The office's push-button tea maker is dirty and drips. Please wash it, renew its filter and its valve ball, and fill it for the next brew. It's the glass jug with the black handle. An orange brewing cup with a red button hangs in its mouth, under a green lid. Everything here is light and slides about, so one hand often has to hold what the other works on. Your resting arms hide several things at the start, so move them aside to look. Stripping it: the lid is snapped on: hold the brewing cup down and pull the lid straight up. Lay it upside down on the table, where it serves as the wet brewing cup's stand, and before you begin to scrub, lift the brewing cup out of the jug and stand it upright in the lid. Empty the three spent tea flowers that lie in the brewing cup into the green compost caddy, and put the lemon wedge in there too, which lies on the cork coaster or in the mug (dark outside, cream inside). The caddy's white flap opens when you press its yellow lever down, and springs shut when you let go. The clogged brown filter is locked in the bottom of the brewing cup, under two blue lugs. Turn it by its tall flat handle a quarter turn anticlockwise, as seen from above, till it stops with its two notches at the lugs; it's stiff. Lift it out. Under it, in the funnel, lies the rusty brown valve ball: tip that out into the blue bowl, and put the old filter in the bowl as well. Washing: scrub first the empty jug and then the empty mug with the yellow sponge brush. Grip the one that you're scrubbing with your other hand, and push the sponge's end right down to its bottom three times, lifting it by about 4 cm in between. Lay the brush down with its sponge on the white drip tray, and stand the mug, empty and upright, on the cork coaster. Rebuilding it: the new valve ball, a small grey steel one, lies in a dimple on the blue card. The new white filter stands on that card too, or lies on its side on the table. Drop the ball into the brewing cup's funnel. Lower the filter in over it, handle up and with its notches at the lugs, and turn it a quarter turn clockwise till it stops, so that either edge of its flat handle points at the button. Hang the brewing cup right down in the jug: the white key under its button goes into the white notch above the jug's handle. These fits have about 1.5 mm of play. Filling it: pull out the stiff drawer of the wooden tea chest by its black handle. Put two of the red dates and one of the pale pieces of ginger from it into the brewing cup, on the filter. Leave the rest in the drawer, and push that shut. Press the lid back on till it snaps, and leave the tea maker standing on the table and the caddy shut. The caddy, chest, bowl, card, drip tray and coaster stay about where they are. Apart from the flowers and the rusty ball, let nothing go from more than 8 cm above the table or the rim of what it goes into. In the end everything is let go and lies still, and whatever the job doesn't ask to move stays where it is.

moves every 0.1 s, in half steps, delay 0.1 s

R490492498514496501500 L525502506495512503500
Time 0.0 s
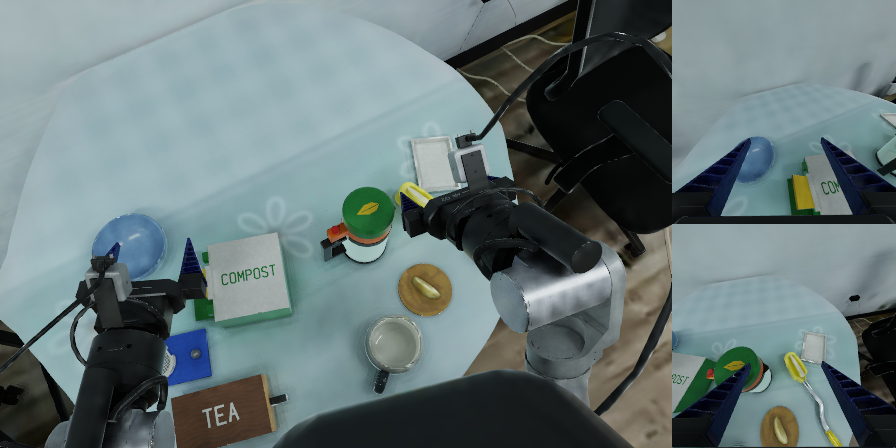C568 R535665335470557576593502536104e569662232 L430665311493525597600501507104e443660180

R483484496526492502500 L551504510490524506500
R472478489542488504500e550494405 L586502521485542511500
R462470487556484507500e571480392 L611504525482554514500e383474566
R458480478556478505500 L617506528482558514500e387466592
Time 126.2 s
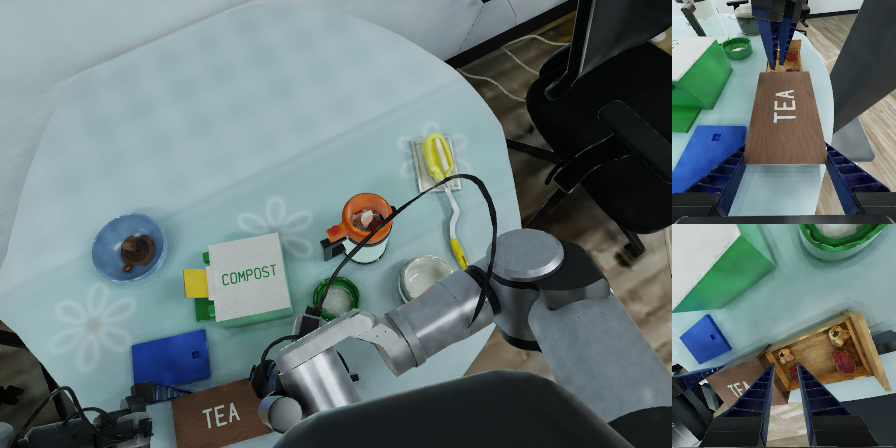C568 R475708260475596512594527478034e553631282 L441712247579557521526500403092e387607209

R498512500
R498512500
R498514500
R498512500
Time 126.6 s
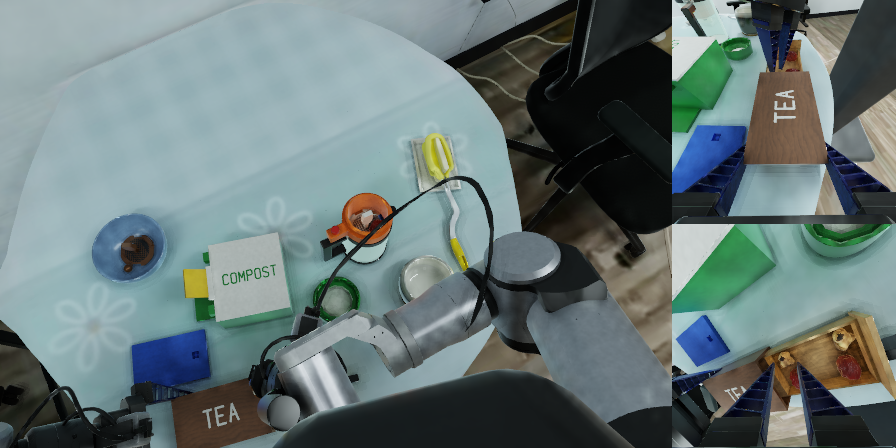C568 R474711261475596512594527478034e552632281 L441712247579557521526500403092e387607209

R499512498
R499514498
R499512498
R503506497
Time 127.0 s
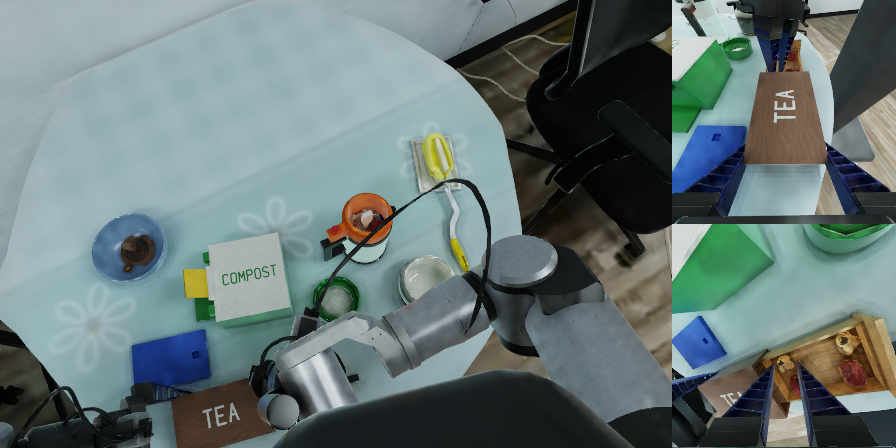C568 R474713261475596512594527478034e552633281 L441712247579557521526500403092e387607209

R500500500
hold
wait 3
R500500500500500500477
R500500500500500500477
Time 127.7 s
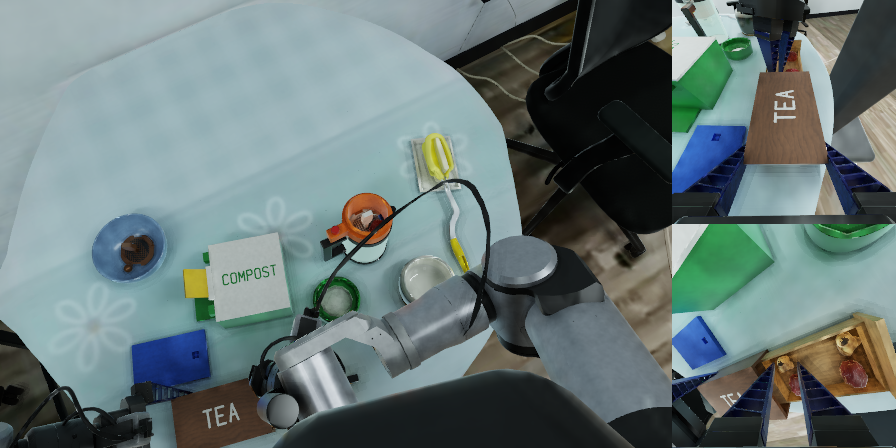C568 R474713261475596512594527478029e552633281 L441712247579557521526500403092e387607209

R500500500500500500487
R500500500500500500488
R500500500500500500488
R500500500500500500488
R505484497
R509466496
R518438511502504500490
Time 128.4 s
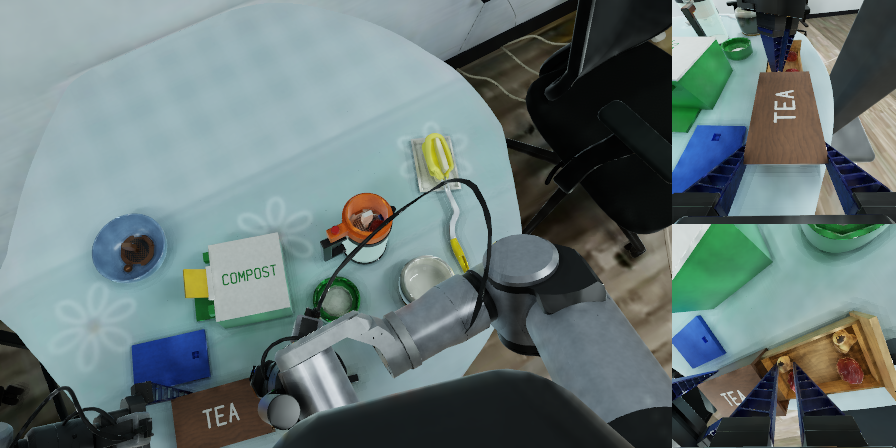C568 R475711260476596512594526478023e553632282 L441712247579557521526500403092e387607209

R527420523502510500490
R536422562501522502490
R541432592501530502490e562478515
R546436608502536500490e561480511
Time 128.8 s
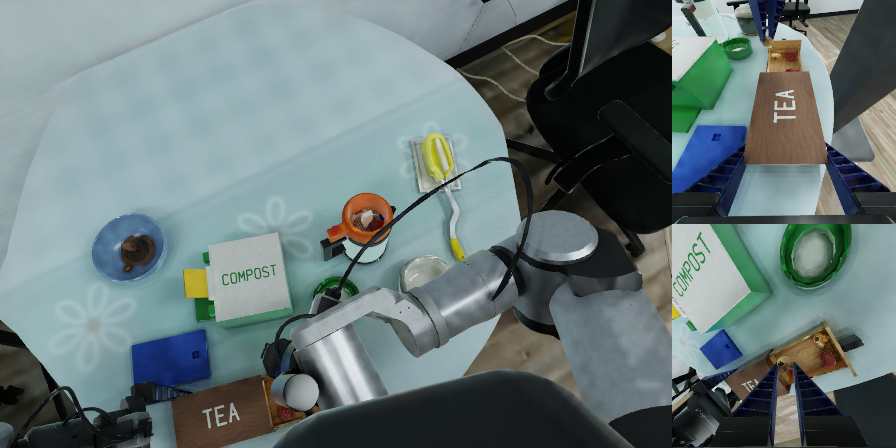C568 R482697269477596515591527467023e560626286 L441712247579557521526500403092e387607209

R545438602498536501490
R546436606500536500490
R547436610502536500490
R547438610502536500490
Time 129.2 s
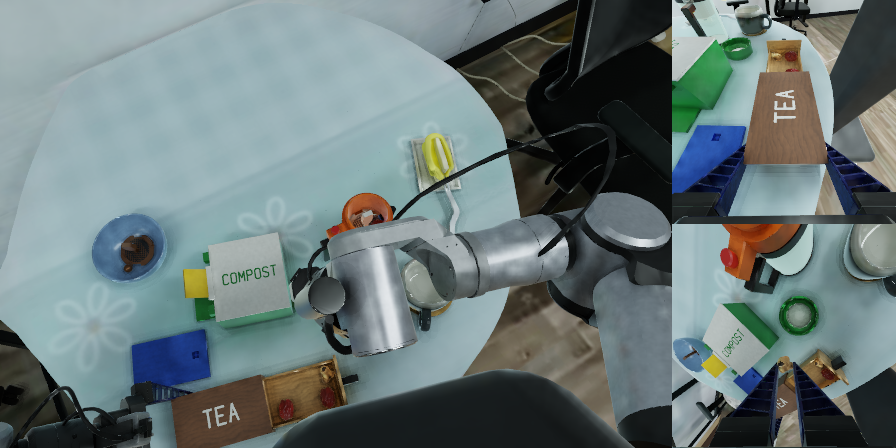C568 R492684291482596519579526445023e571619288 L441712247579557521526500403092e387607209

R549440611502538500490
R547442612502538500490
R551448613502538500490
R552458616500540500490
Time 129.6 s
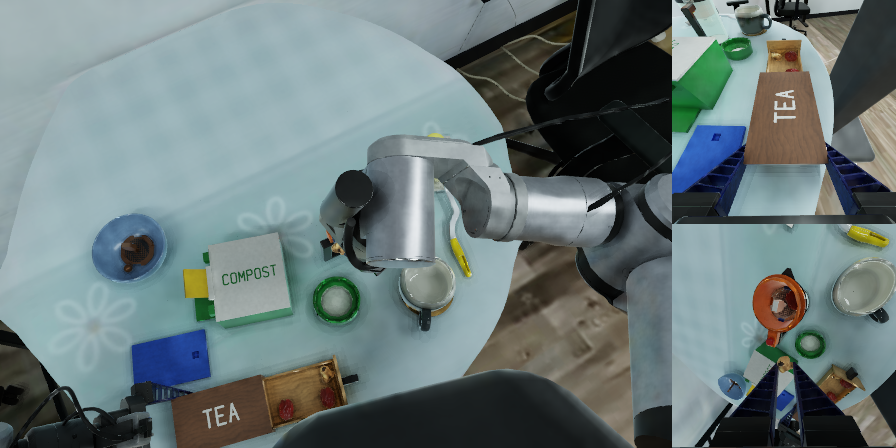C568 R501672314487596524562527426023e577611290 L441712247579557521526500403092e387607209

R556468618500540500490
R536496574500526500490
R514522528500510500490
R501522502
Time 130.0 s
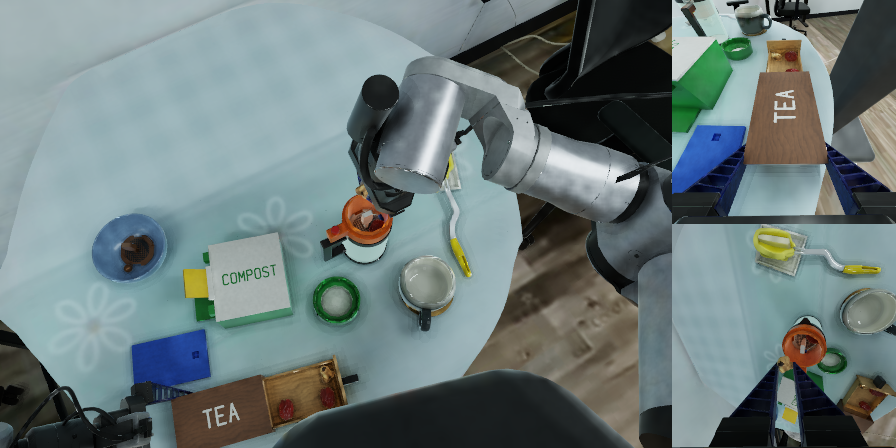C568 R510669332492596527544527414023e578607291 L441712247579557521526500403092e387607209

R504510499
hold
hold
R500506498
R500512498500498500490
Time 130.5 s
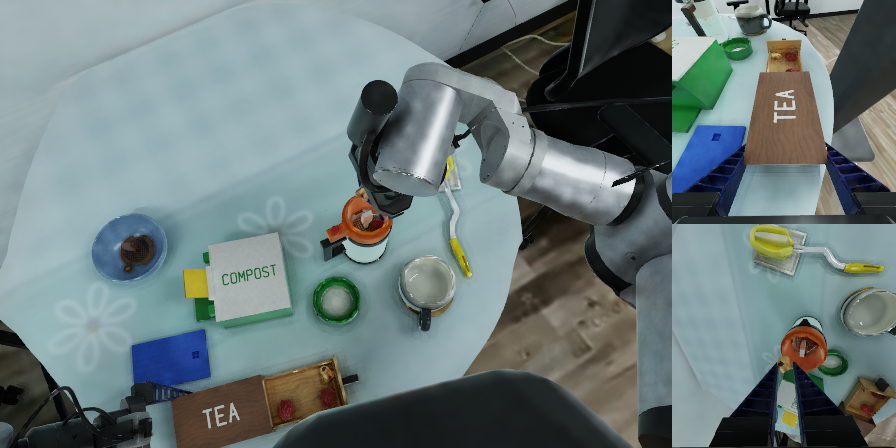C568 R510671332493596526544527414023e578608290 L441712247579557521526500403092e387607209

R501522494500494500490
R501530494
R503526495
R501518496
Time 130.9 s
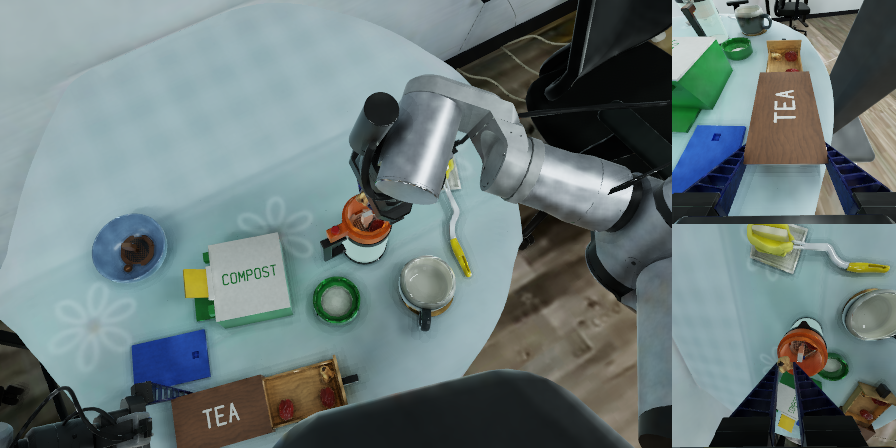C568 R510675332492596526546527415023e579610290 L441712247579557521526500403092e387607209

R499510498500498500514
R499504498500498500508
hold
hold
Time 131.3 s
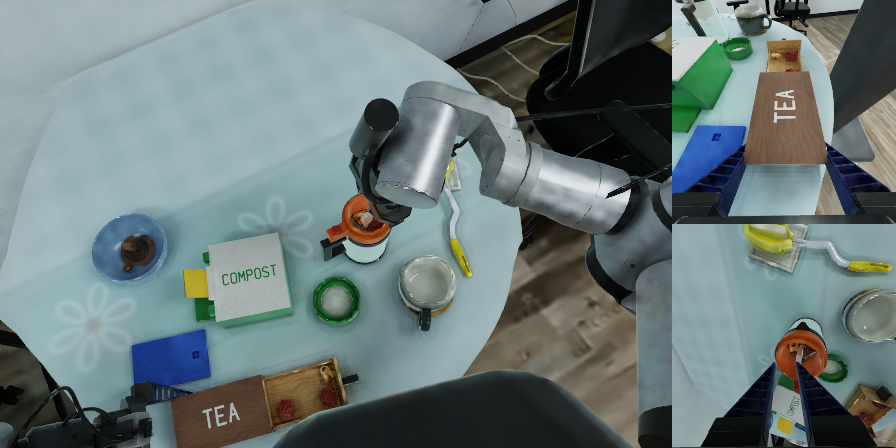C568 R510676331492596526546527416031e579611289 L441712247579557521526500403092e387607209

hold
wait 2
R500484500
R500464500
R483476461500480500500
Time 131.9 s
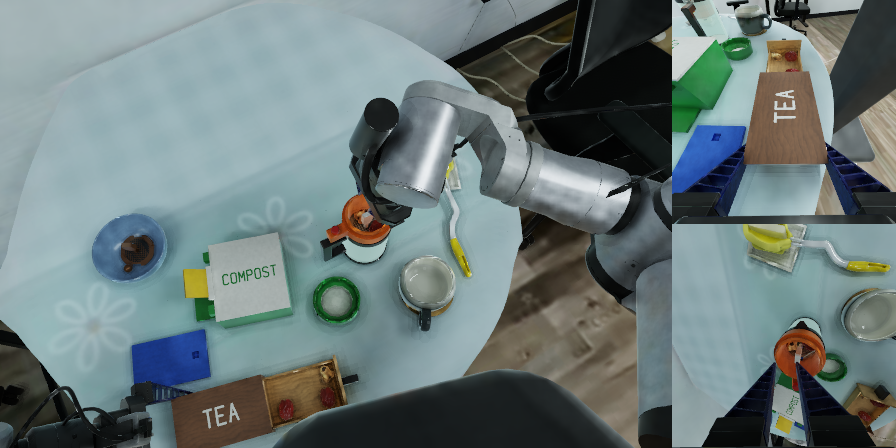C568 R510675331492596526547527416030e580611289 L441712247579557521526500403092e387607209

R466498418500460500500
R459528389498448500500
R456544382498442501500
R455550378498442501500e491550486
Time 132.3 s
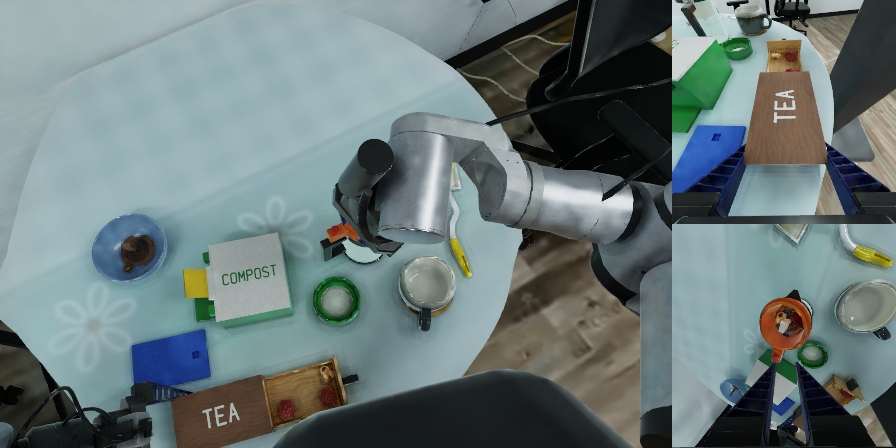C568 R503676314484596522569527433030e580612289 L441712247579557521526500403092e387607209

R455550378498444501500e481554485
R456550376496444501500
R455548378498442500500
R455548380498442500500
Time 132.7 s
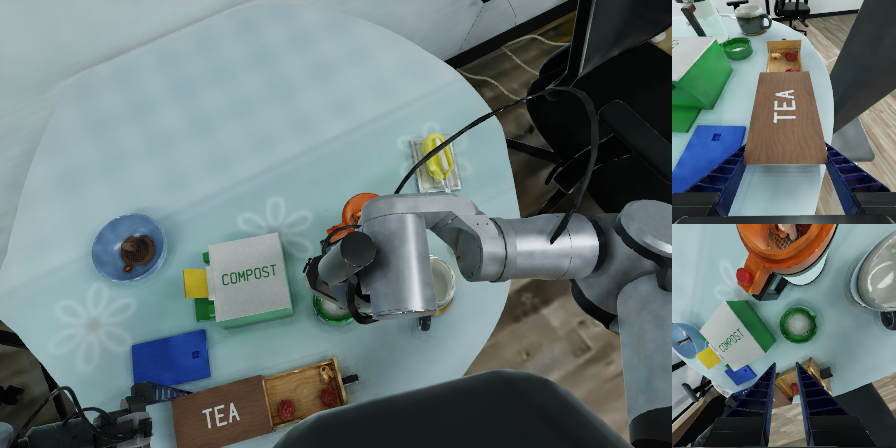C568 R494686289476596512591527468030e577622286 L441712247579557521526500403092e387607209

R455548378496442501500e453550482
R457548381498444501500e448554477
R460550377498444500500
R470540404498456500500
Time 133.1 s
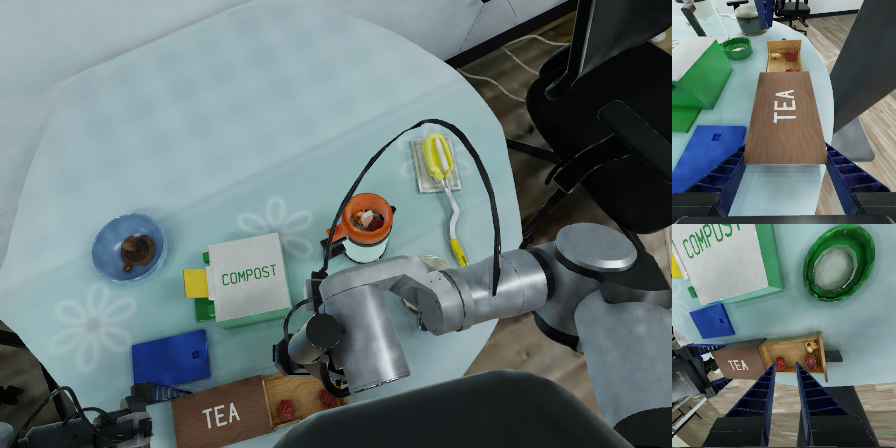C568 R484696264472596500596528509030e567631283 L441712247579557521526500403092e387607209

R477530433498470500500
R486514472500486500500
R496504493
R501500504
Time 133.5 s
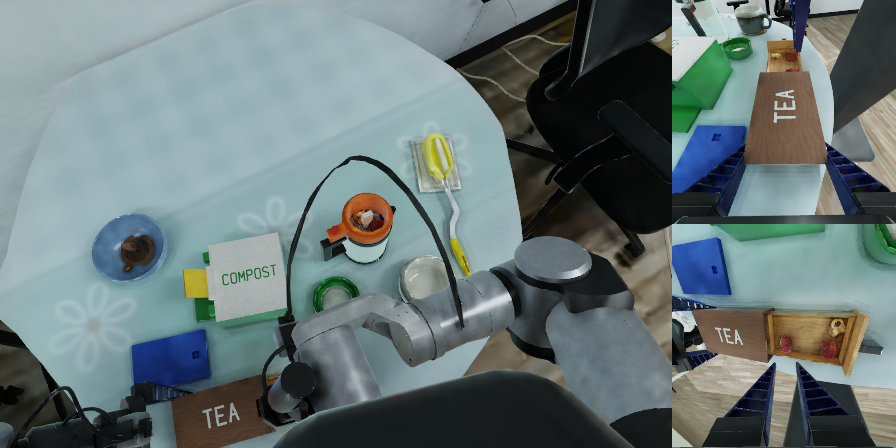C568 R480701251473596493592528526030e559634281 L441712247579557521526500403092e387607209

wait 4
R498514501502500500500
R494526501503502503500
R495534497503502503500
R497534495503502503500
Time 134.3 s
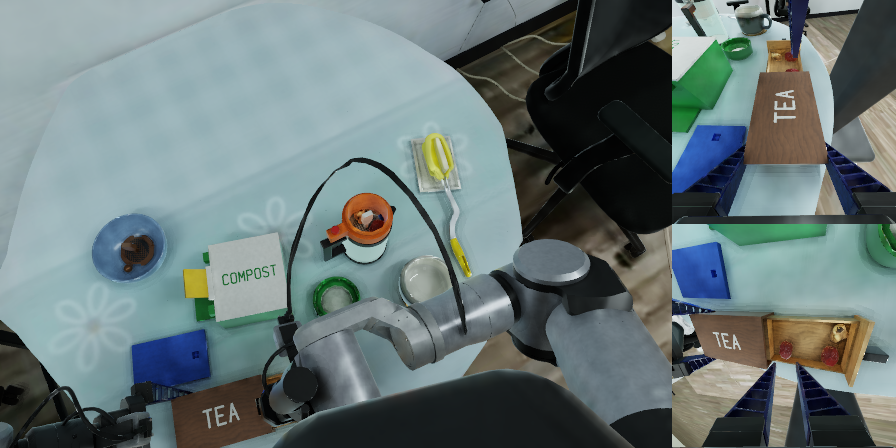C568 R479705252471596496592529527030e560635280 L441712247579557521526500403092e387607209

R499520496
R501506496
hold
hold
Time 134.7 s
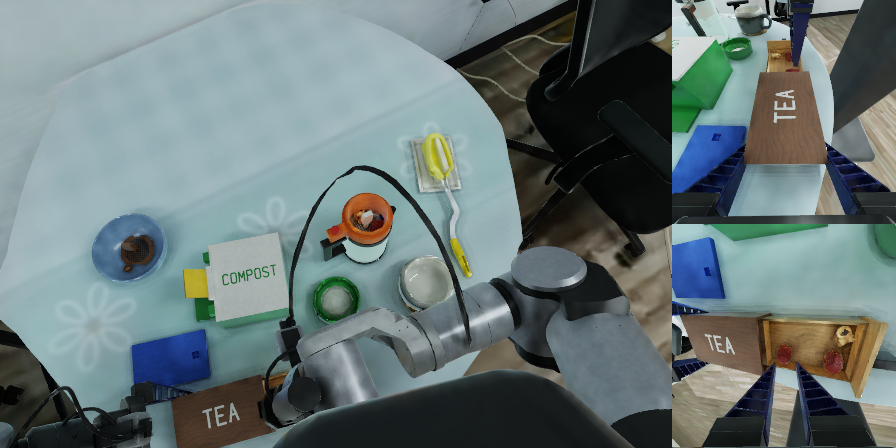C568 R479708252470595497592529527030e560637278 L441712247579557521526500403092e387607209

R499504498
R498508500
R496512499
R496514499
R499512498
